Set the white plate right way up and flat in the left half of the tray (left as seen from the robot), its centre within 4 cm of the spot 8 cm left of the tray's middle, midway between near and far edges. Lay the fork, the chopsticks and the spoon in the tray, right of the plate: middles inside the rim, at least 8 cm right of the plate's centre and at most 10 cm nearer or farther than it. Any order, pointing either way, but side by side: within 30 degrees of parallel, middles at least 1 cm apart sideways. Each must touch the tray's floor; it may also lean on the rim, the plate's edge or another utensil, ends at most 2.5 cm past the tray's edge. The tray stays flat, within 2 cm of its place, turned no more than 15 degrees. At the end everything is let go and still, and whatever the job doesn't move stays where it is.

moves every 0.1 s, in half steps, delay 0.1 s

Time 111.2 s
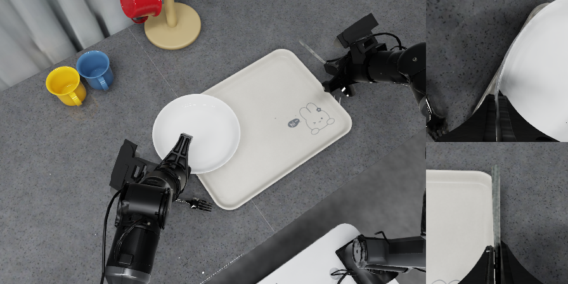C567 R562666363462576553581499559005 L483665307513587547538452579004

R476550485493506496497 L547520522505502508497
R476564485494506494497 L551530524506500506497
R469574481494504494497 L558538529506500506497
R479582489494504494497 L545550526507502507497
R491588499497502493497 L529558525510502506497
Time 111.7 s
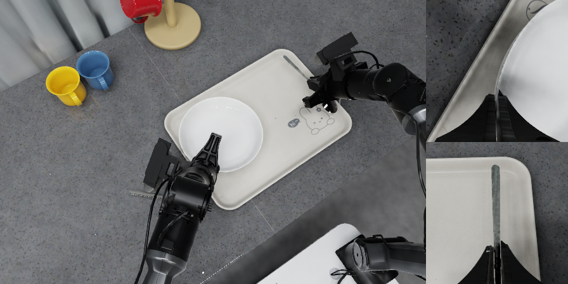C567 R553674356462577551582503557005 L497674309512589545538454580004

R502576508499502494497 L510546522511502505498
R507568511498500492497 L500534519510502506497
R508556510495500492497 L494518513509504505497
R507546507494498491497 L492512509505504508497
R507542504494498491497 L491510506505504508497
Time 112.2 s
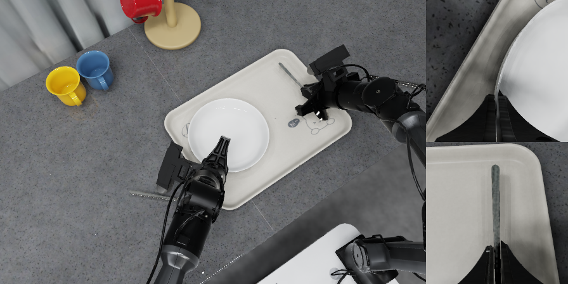C567 R552679356462575554583502555005 L499679311512587548537451579004

R507542504494498491497 L492510505503504507497
R507542504494498491516 L492510505503504507516
R507542504494498491516 L492510505502504508516
R506534501495498492510 L492508505503504507510
R506522499496498495500 L496500507504502505500
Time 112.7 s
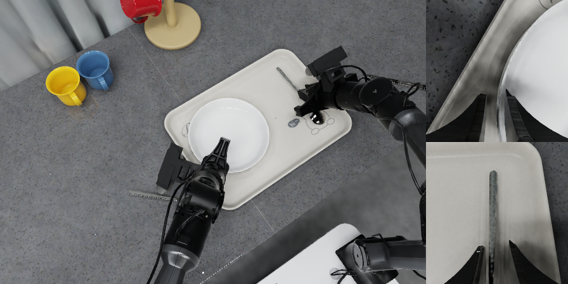C567 R553682357464577552583502555019 L499681311511587548539452579018

R504510498 L500496504
R501504498 L501496503
R501460498 L497460479
R501416498 L491426457
R522382499500500500522 L486392439
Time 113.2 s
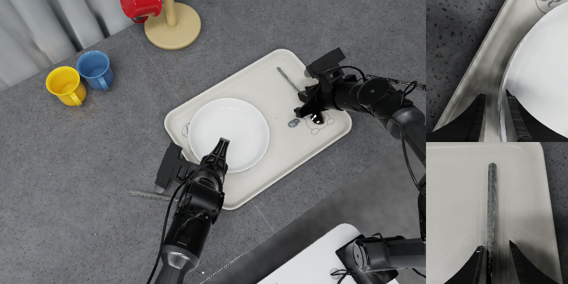C567 R553680357465579550583501556019 L498678310510586549540451578018

R545364500500500500522 L484372431
R540406499500502500510 L490414447
R521448497 L497456470
R506480494 L504488486
R502486497 L505498491
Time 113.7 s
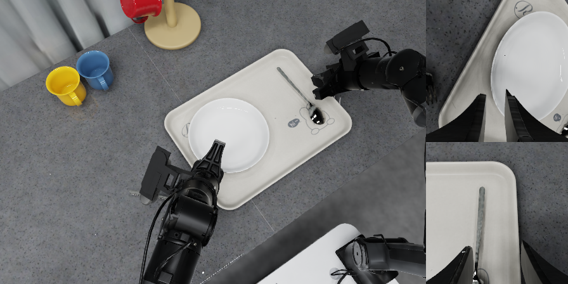C567 R559665358465580550582500557040 L495661303510586550540450577018

R502484501 L504498493
R502484501 L504498493
R500486500 L505498496
R500490500 L504498498
R499494502
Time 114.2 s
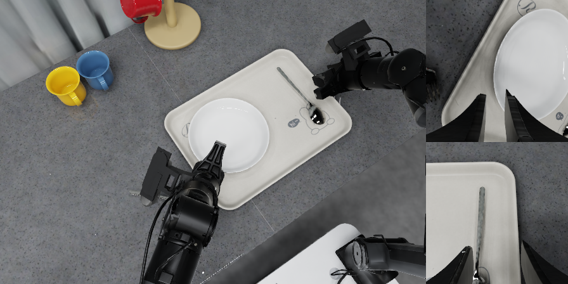C567 R559664357465579550583500556040 L496661302510586549540451577018

hold
hold
hold
hold
R509500501501510503500 L493498493
R515498502501518503500 L485498486500496500500
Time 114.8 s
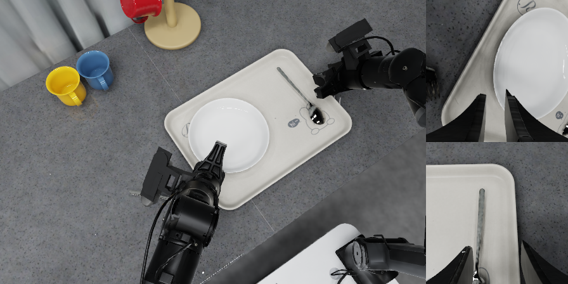C567 R559663358465579551583501556040 L496661302510586549540451578018

R530498505501532503500 L473496476500494500500
R542500507502540501500 L462498470500490500500
R549502509502546501500 L456500468500488500500
R551504508503548499500 L452500471502486501500
R552504511504548500500 L451500472502486501500
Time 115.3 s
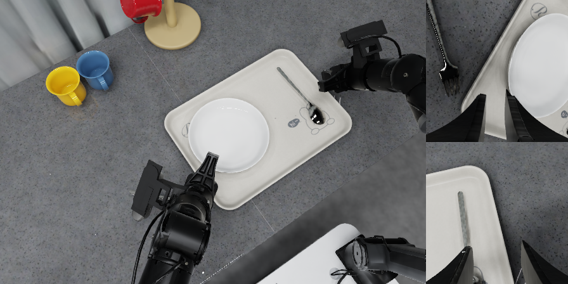C567 R565662358476579557594504534040 L491659295509587548537452579018

R552504511506548499500 L451502472502486501500
R551502513506548499500 L451504472502486501500
R551502513507548497500 L451506472502486501500
R553502514508546495500 L451510472502488501500
R552500515508544495500 L451510472502488501500
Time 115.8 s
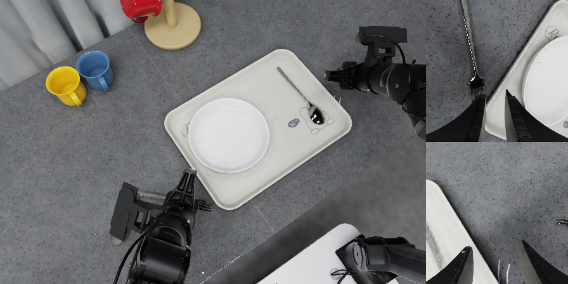C567 R575664358497580560600506498040 L483658287505587550531451582018

R552500515508544495500 L453512473502488501500
R551502517506544494500 L453514473502486501500
R553506517506544494500 L453514473501486503500
R553508517503542492500 L453516473499486502500
R553508517503542492500 L453516473499488502500
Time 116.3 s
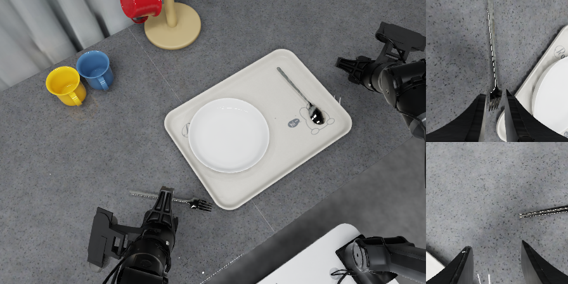C567 R584665359517579559592508463040 L474656280501586551524450583018

R552508515503542492500 L451518472499488502500
R554508515501542491500 L451520472499488502500
R555508513502540489500 L453522473498488503500
R556508511500540488500 L455522474496488502500
R556508511498542487500 L455524474496488502500
